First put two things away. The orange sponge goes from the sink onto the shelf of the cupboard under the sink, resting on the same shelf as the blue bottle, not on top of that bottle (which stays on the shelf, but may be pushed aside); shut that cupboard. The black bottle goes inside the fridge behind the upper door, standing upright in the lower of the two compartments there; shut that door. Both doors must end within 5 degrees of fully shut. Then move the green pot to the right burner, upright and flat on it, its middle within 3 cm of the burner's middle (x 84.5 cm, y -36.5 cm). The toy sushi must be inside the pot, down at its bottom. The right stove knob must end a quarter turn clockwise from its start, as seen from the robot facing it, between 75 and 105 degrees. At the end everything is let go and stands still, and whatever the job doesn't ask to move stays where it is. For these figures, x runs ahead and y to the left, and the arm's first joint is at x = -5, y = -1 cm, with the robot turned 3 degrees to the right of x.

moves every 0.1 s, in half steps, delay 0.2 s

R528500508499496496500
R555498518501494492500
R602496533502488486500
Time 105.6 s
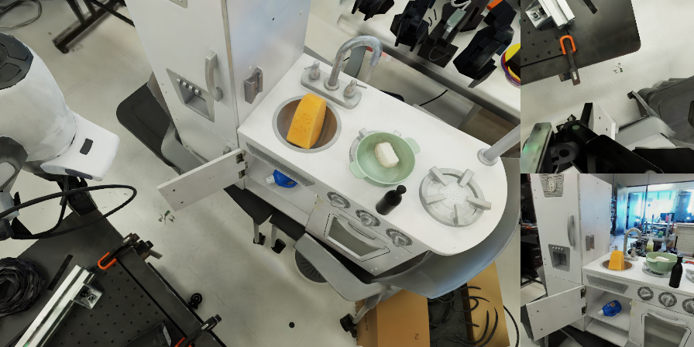C565 R418637309472596509449477583089e380526208

R640496545501484482500
R671498557501482478500
R688500564501480478500
R693502570500478476500
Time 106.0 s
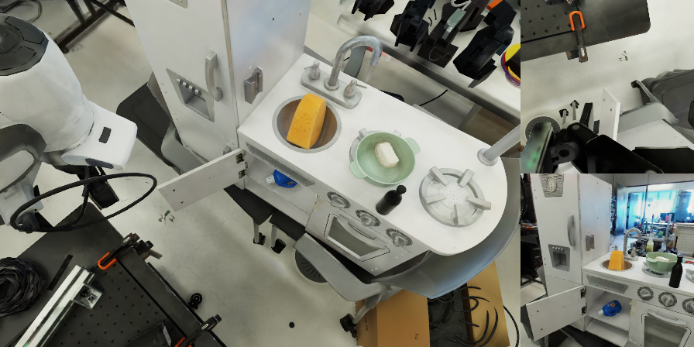C565 R430636312479597510443480580089e384526212

R695504571500478476500
R695502571500478476500
R695502573500478474500
R693502574500476474500
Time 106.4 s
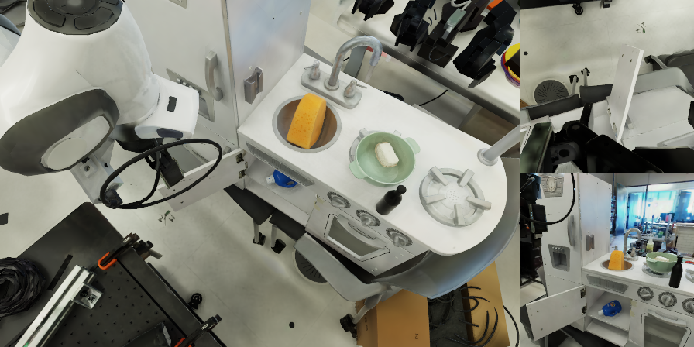C565 R456636319491599509434487574089e394527223

R692504576502476475500
R683512583505474477500
R677518588509474476500
R667530598513472478500
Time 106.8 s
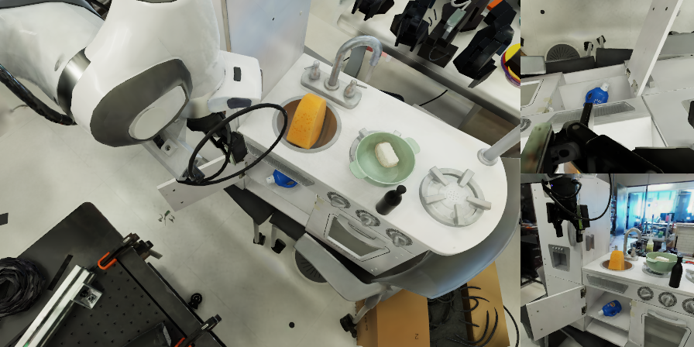C565 R482636328502599510426495567089e406532235

R657540604515470479500
R645544605517470481500
R638544607520470483500
R618536597518474485500
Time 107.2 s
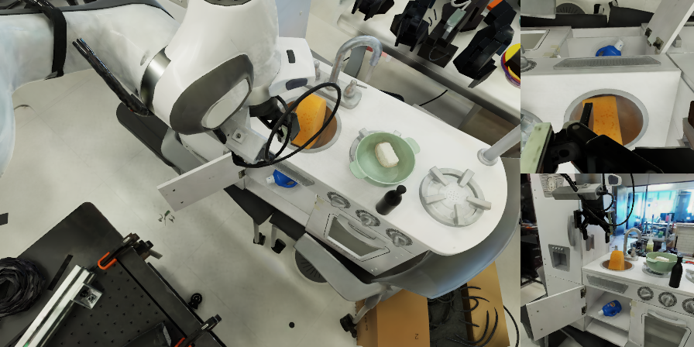C565 R504640340511598517418499557089e418541245

R600528588519478489500
R569514566513484494500
R543502546510490497500
R525492533508494499500
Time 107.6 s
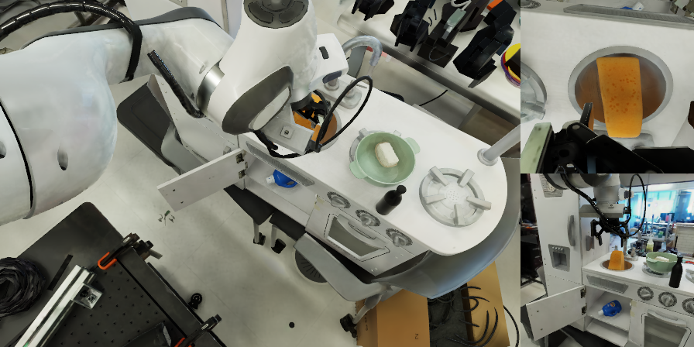C565 R519646350516596525411503546089e428551252

R516488524506496499500
R511488519506496499500
R510492515506496501500
R508496511
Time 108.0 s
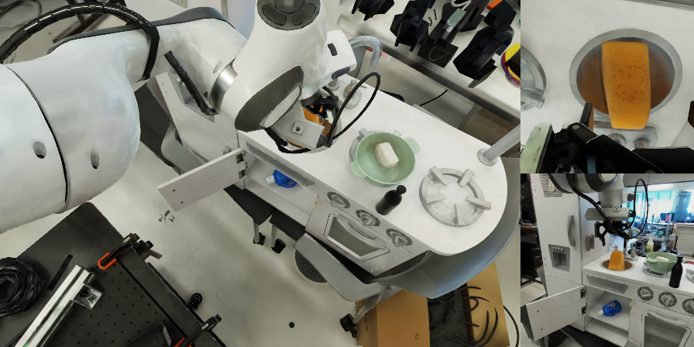C565 R522647354517595527410503544089e431555254

R507500505
R505502503
hold
hold
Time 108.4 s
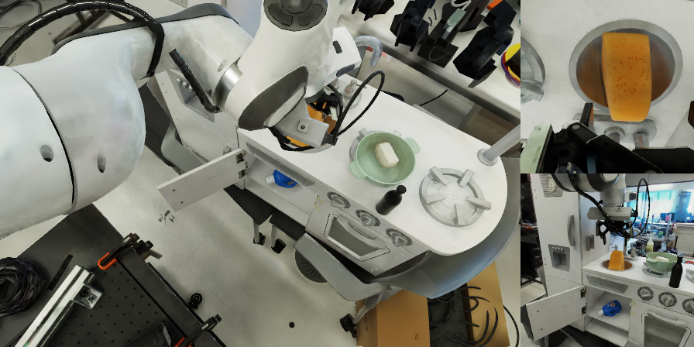C565 R523646355516594529410502543089e432555254

hold
hold
R497498496
R497498496
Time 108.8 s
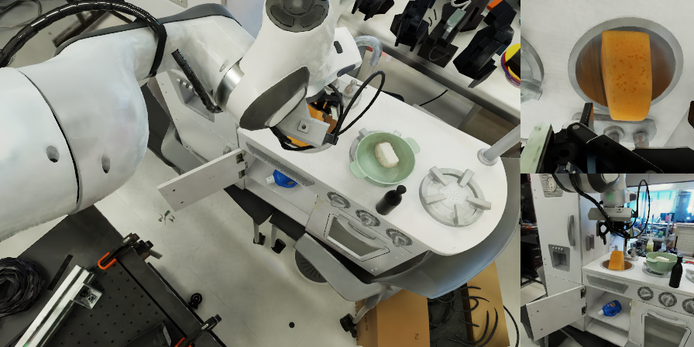C565 R523646356516594530410501543089e432556254

R497498496
R497498496
R497498496
R500514500498502500485
R505530505498502500485
R510556511498502500487
R515578518
R522588527
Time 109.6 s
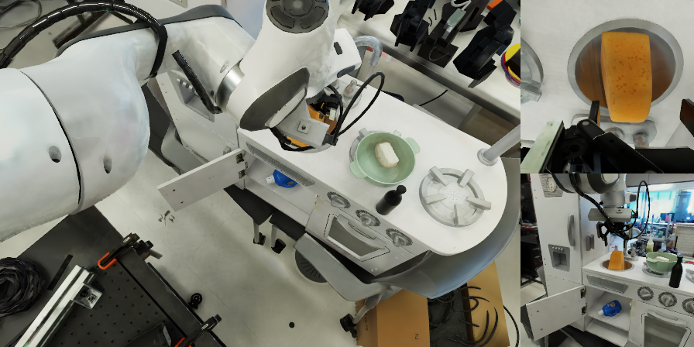C565 R523648355515594529410501543076e433557254

R527592532
R525580535
R525566533
R521544529
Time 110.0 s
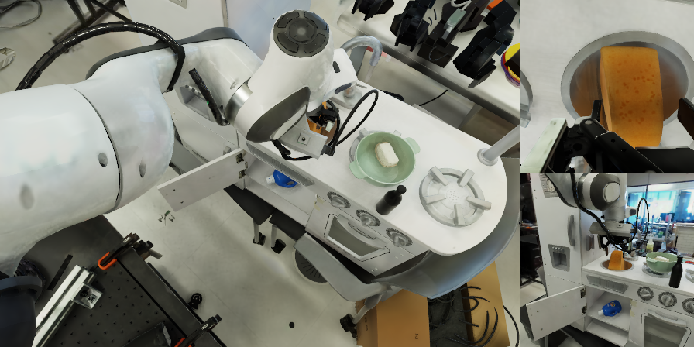C565 R524660357513595528410500543074e436562257

R518528524
R515514520501502494500
R512506514
R512502512
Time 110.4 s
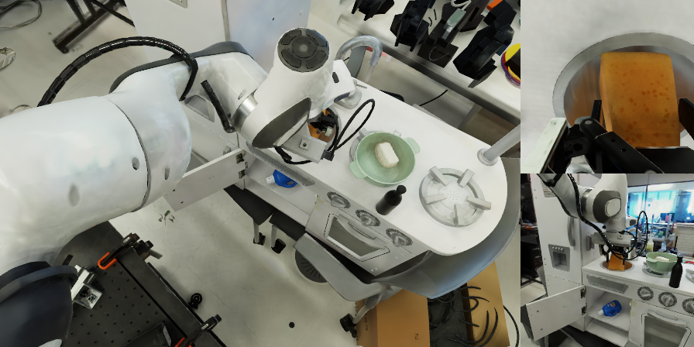C565 R526667359513595529410499544074e438568260

R510502511
R509504509
R509504509
R509506507499502496460
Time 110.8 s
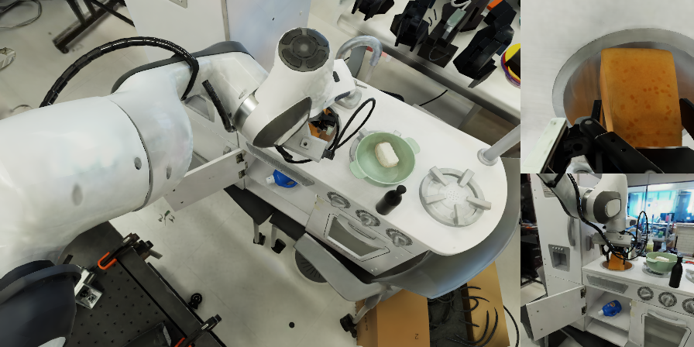C565 R526667360514595529410500544074e438569260

R507504505497502496460
R506502501498502498460
R504500499498502498460
R502500498498502498460
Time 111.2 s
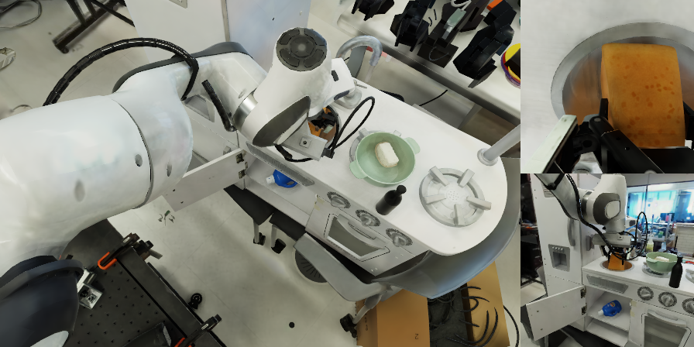C565 R527668361515594529410501544058e438570261

R501500496498500500460
R499502496500500500460
R499502496500500500460
hold
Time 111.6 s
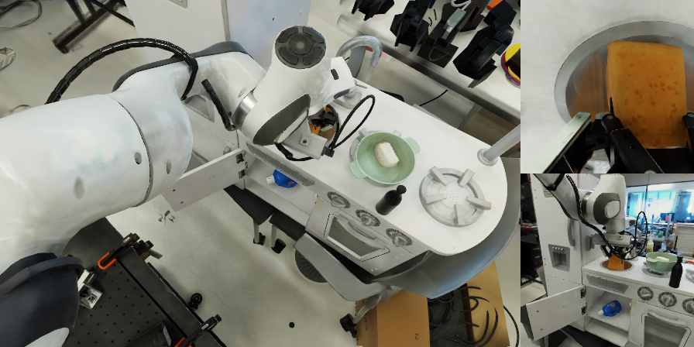C565 R527668361516594529410502545045e438570261

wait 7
R493484491
R488468486
R480440475
R470416464
R463396455504506501490
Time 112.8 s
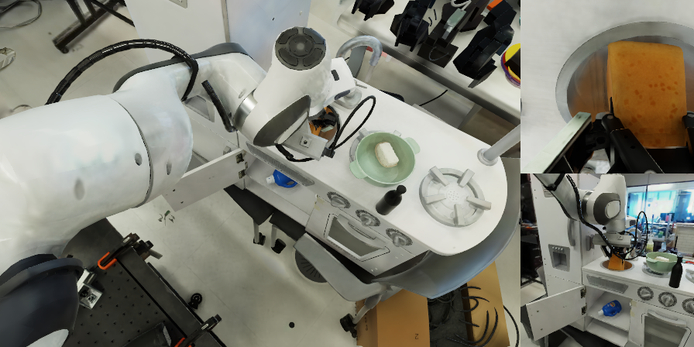C565 R528667360517594529411502545044e438569261

R453388446506510501490
R451398447508514501490
R450412451510518502490
R458442462509514503490
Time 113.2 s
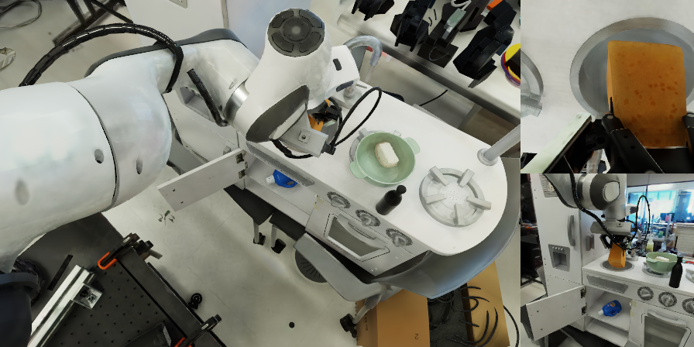C565 R527654356519593530412503548044e434560257

R466468473505508503490
R475486482503504504490
R482492489
R487494494
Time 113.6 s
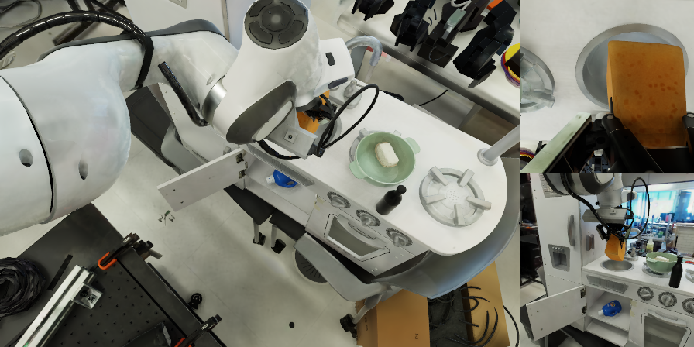C565 R523646352522592531415502553044e429552252

R487490496
R489488496
R491490497
R494494499
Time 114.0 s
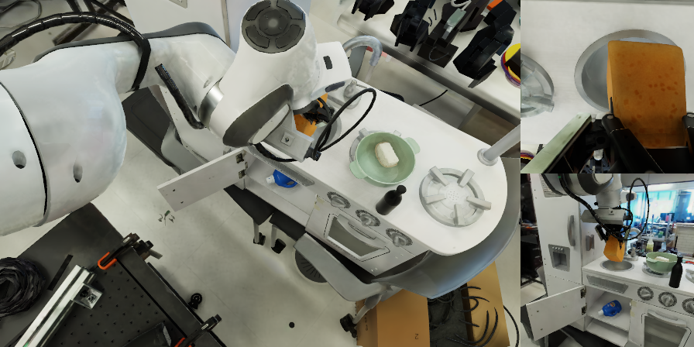C565 R522646351521592532416501554044e429551251

R496498501
hold
R500504502
hold
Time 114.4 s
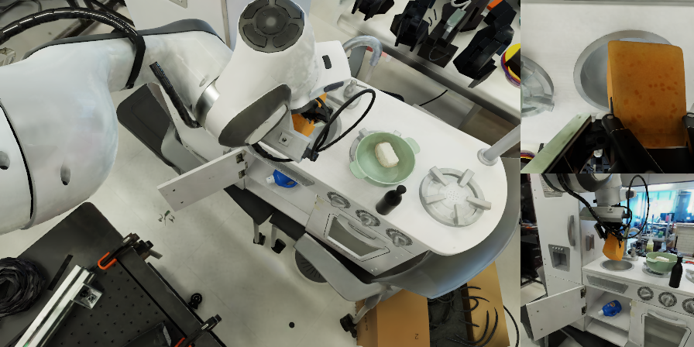C565 R521645351521592532416500554044e428549250

hold
hold
hold
hold
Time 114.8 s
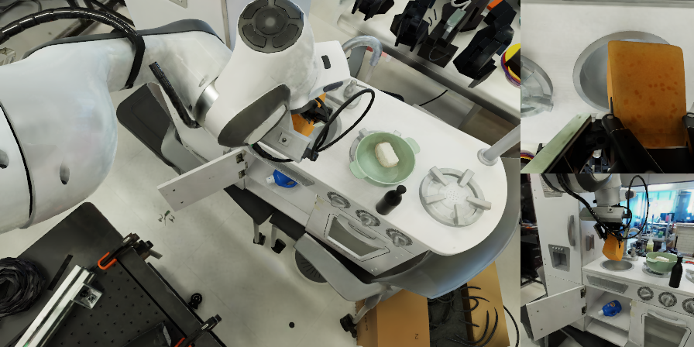C565 R521645351521592532416500554044e427549250

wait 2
R489502481500506502490
R476502459498512502490
R453504420496522503490
R433498391496530503490
R416500371496534503490
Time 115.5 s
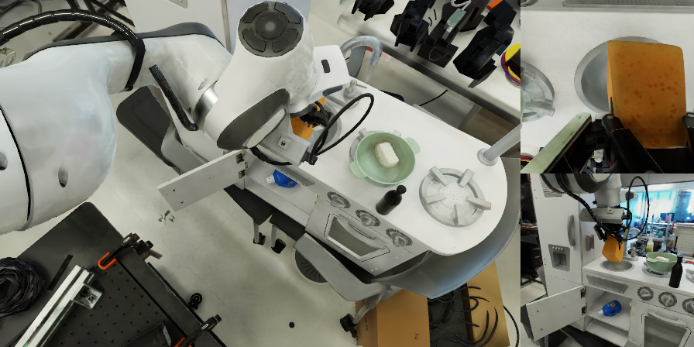C565 R520646348521593531417500555044e426548249

R406504359496536503490
R407530365496534503490
R412554376496532501490
R424590400496526499490
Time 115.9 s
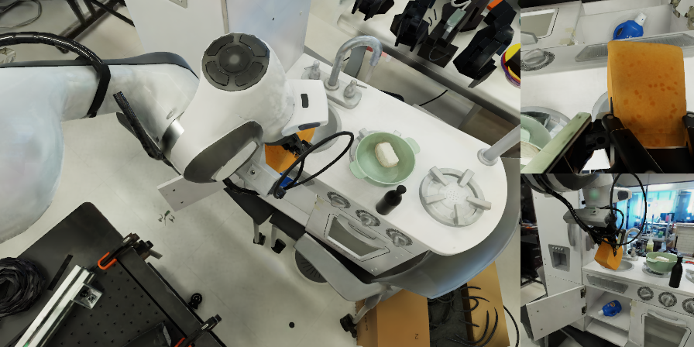C565 R512648333523594526426499568044e419540244

R433618421498522498490
R443636442500518498490
R453646455499516496490
R470648474501512494490
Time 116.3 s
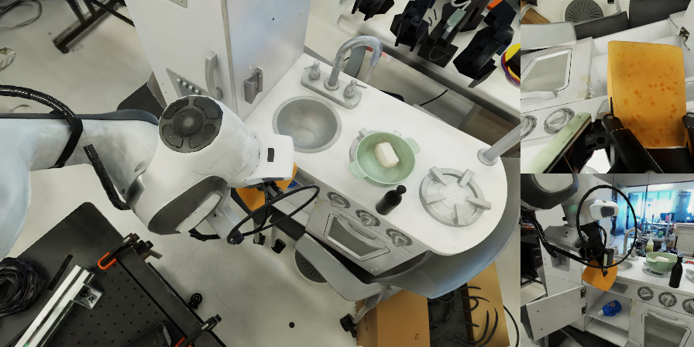C565 R501662318525594522436499577044e415537241

R483648493505510491490
R503646518508504489490
R515644534510500486490
R528640550512498484490
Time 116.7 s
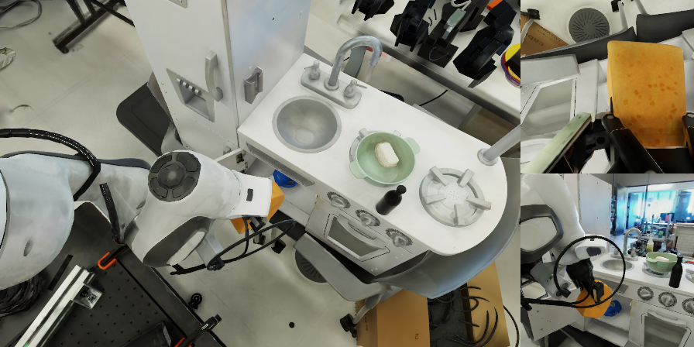C565 R497683312528594521441500580044e420544249

R539638567514498484490
R551622579518496483490
R557608584519494481490
R568584591521494481490
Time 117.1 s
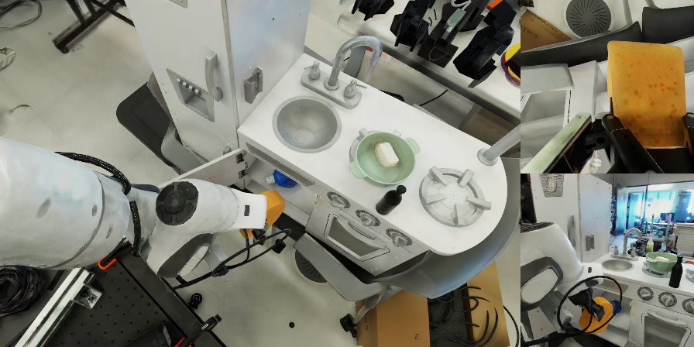C565 R499702316536590525440502580044e428558260

R573566594523494480490
R577548593523494480490
R578540589523494480490
R575534582522494483490
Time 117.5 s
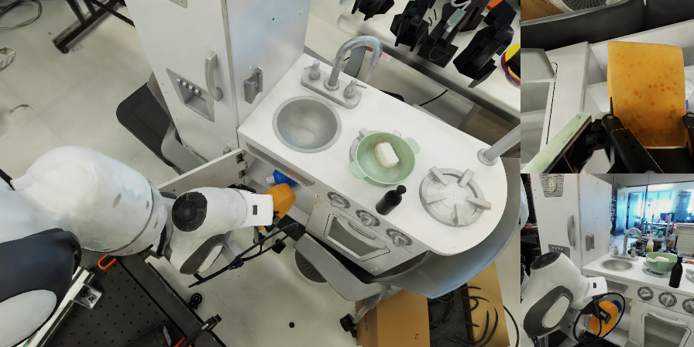C565 R508713326544584533437502578044e434575268

R572534576522496483490
R569532570522496483490
R567532569522498483490
R560532562520498485490
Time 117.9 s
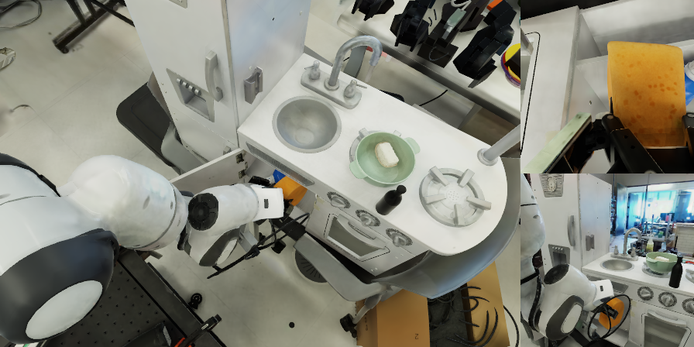C565 R518716335551576540436502577044e437588271

R555530558518500487490
R546526550515500492490
R539522543515500494490
R531518534514502496490
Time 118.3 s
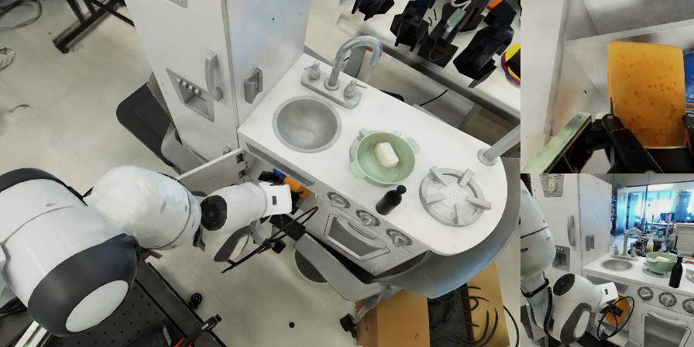C565 R526720342556570545435503576044e439599272

R526516526512502496490
R519512519510502498490
R512510514508502501490
R510508511508502501490
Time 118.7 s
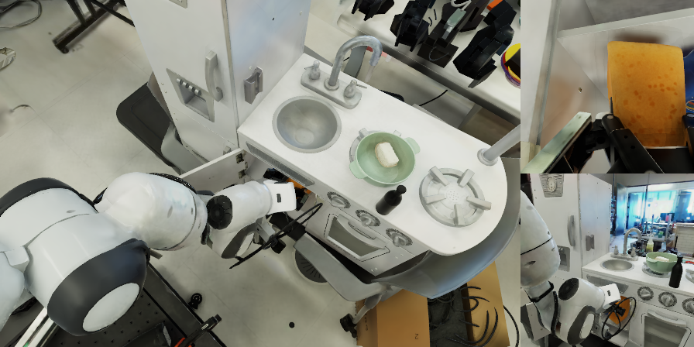C565 R529722346557567547434503575044e440605272

R507506509506504501490
R507506507506504501490
R505506507506502501490
R503506506506502501490
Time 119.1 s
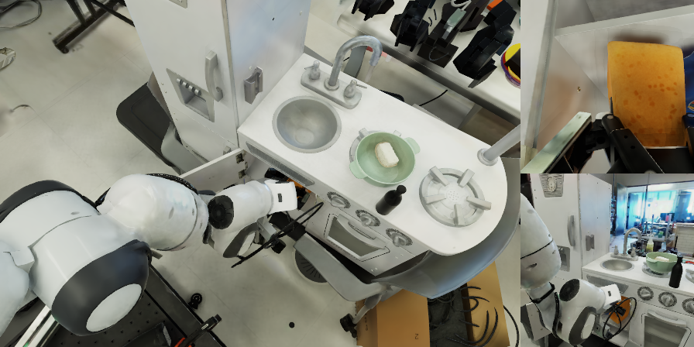C565 R530722346558566548435503576044e440607272

R503504504
R501502504
hold
hold
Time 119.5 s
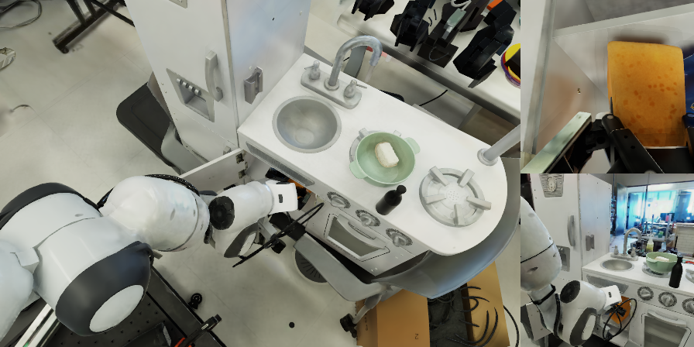C565 R531723347558565548435501576044e440609272

hold
hold
hold
hold
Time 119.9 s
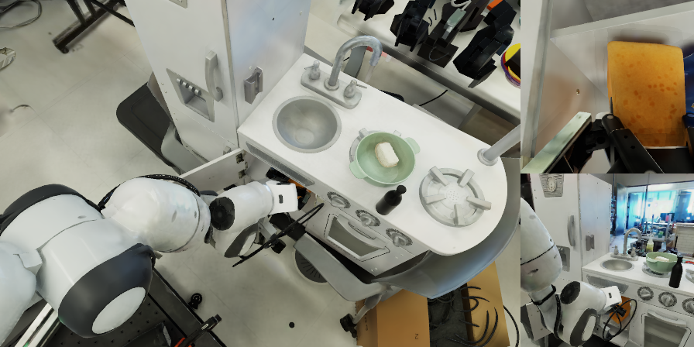C565 R531723347558565549436500577044e440610272

R498500500498498500522
R498500498498498500522
R498500498498498500522
R500500498498500502515
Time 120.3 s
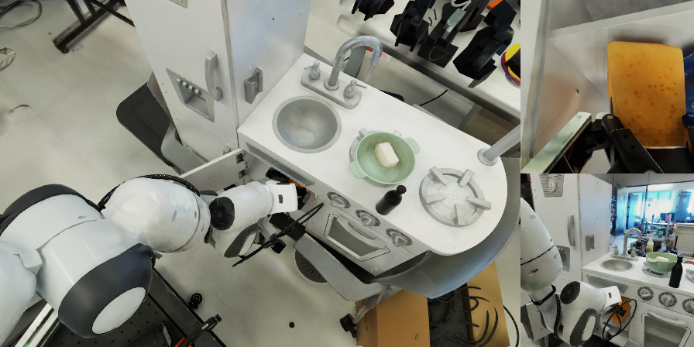C565 R531723347558565549436500577048e440610272

R500500498500500502507
hold
hold
hold
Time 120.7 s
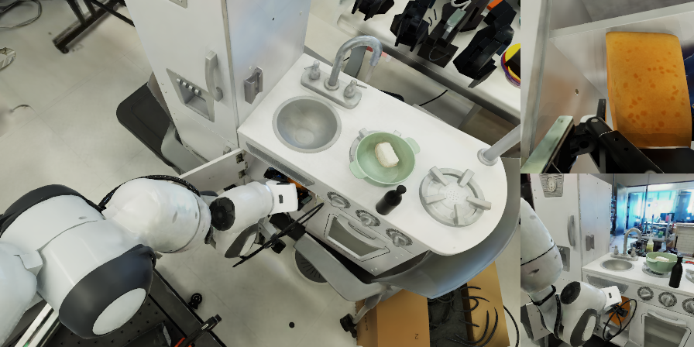C565 R531723347558565549435500576066e441610271

hold
hold
hold
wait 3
R488494490496500503500
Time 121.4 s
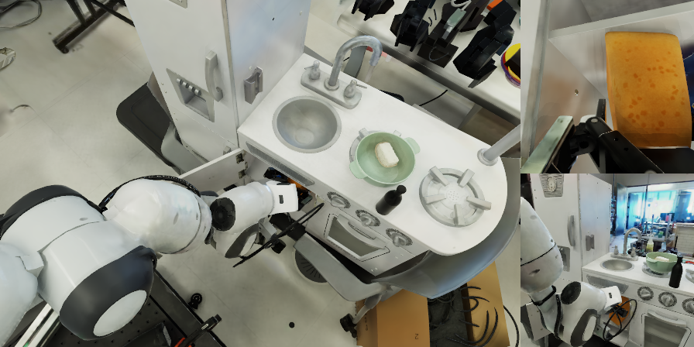C565 R531723347558565549435500576066e441609271

R479488481493500505500
R458476466488500512500
R440466452484500517500
R414456440479502523500
R396448429474502528500
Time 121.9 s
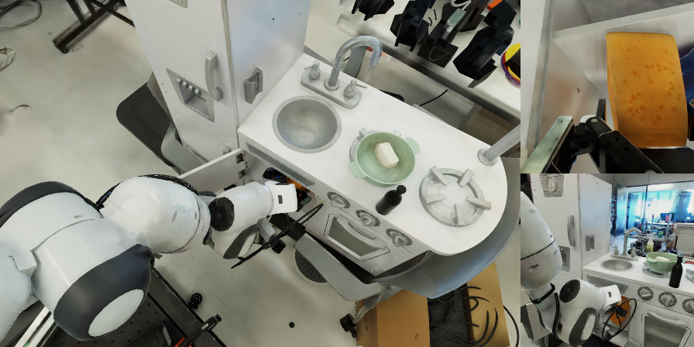C565 R529721346557567549435500576066e441605271

R374432432472500531460
R361420438470498531460
R353400462472496529460
R352386482474492526460
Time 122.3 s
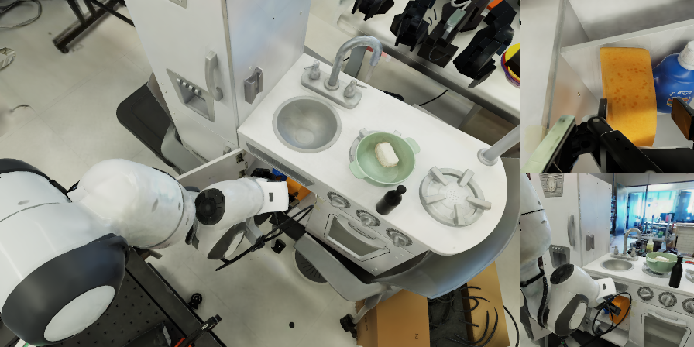C565 R518714340549577542435499576059e438587270

R351378504477490522460
R355376518480488517464
R354396526482488515473
R355416530484488513482
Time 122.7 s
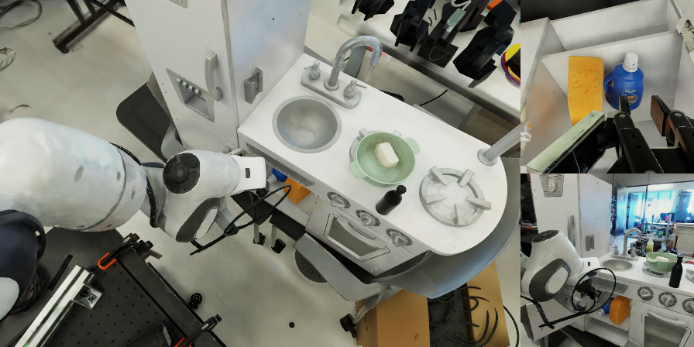C565 R498699342537586536431499572023e426565267

R354446534487490510492
R354468538489490508500
R372496536491492505500
R389518531491494505500
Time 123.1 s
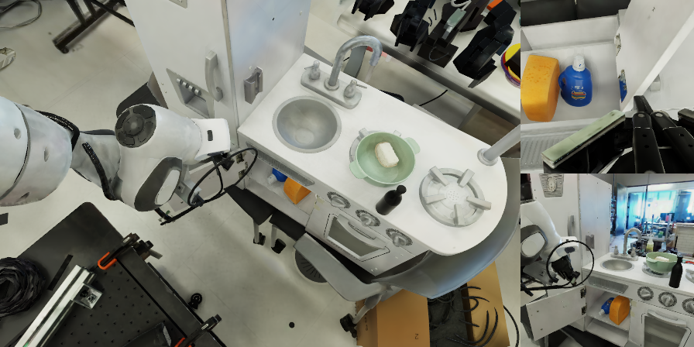C565 R475686351528590534424499565000e413552265

R424542520492498503500
R453562511494502503500
R483572505
R498574502
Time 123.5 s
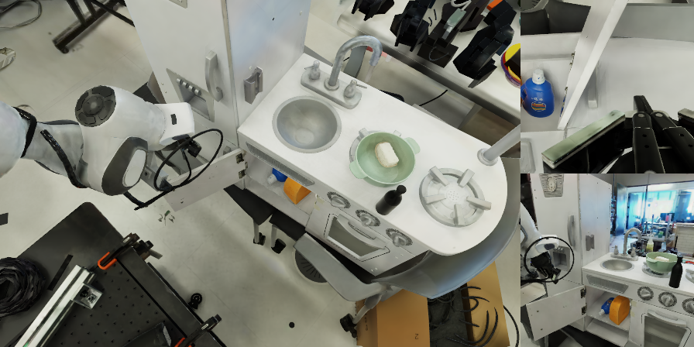C565 R457687357524592533420499560000e404551267

R508554511
R511534517504504497500
R509518521506504497500
R509508521506504497500
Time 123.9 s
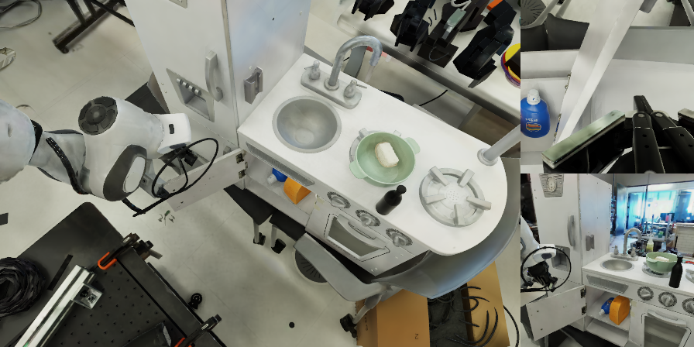C565 R454696355523593529420500560000e404554271

R509506519504504497500
R507506517504504499500
R506508513
R505508509
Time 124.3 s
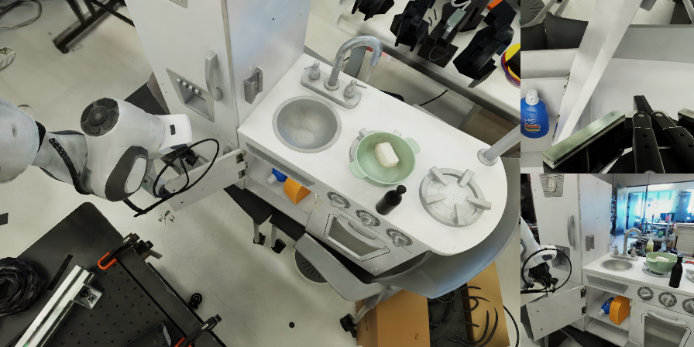C565 R454696356523593530421500561000e404556272

R505506505
R504502501
hold
R502496498
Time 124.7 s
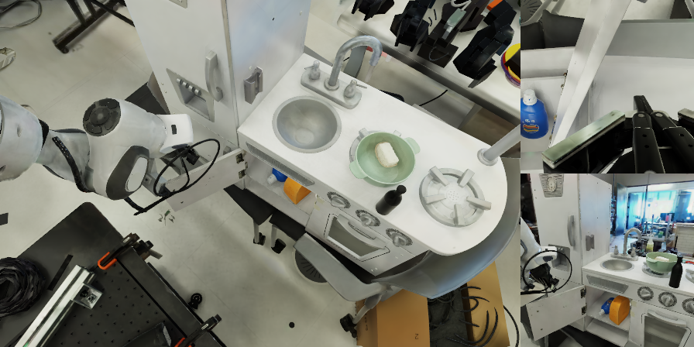C565 R455698357524592531422499562000e404557273

R502496498
R501496496
R499496496
R499496496
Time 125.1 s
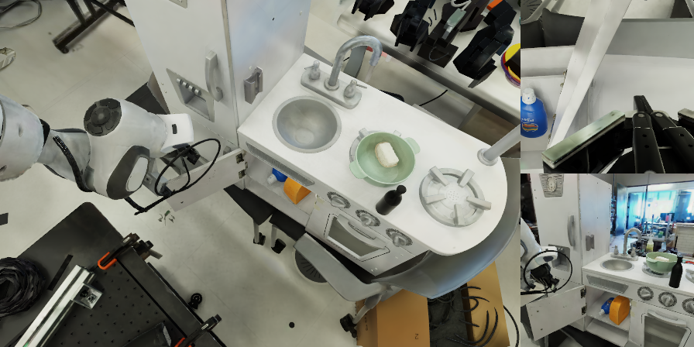C565 R455698358524592531421500561000e404558273

R499496496
R499496496
R499496496
R504496485
R510496474
R519496453500502500500
R529496435502504500500
R538496415502506500500
R544496404504508497500
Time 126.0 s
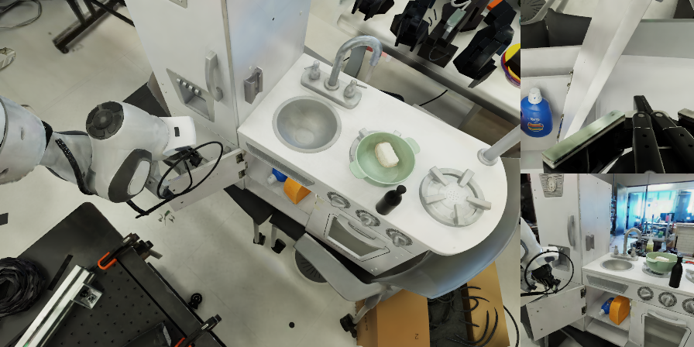C565 R458698355525592531421500562000e405557273

R552494403504512497500
R562496400506514497500
R579496405506514497500
R592496411505512495500
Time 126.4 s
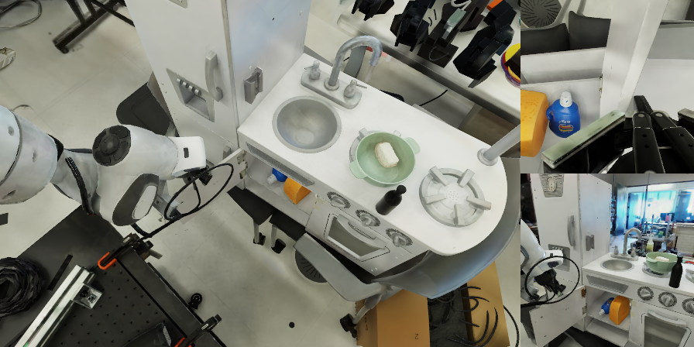C565 R466698344529590532425501566000e409555270

R603498430507510495500
R610498449507508495500
R614500477509506495500
R619504500511504492500
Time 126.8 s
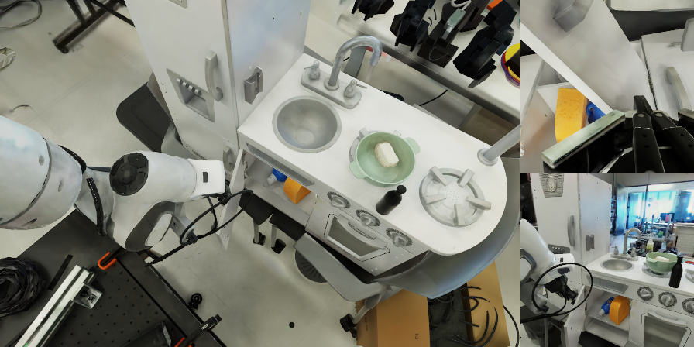C565 R480697332534588532430501571000e416555266

R620508528511502492500
R618512547511502490500
R604514557511500490500
R588516561511498492500
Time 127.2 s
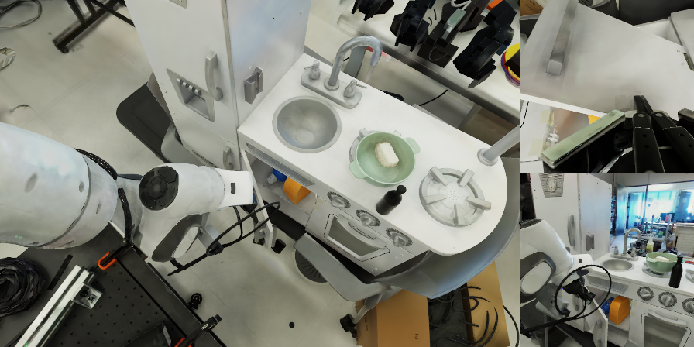C565 R496695329538586534433501574000e424558263

R565516555509496495500
R549516545507496495500
R531514534506496497500
R520512525
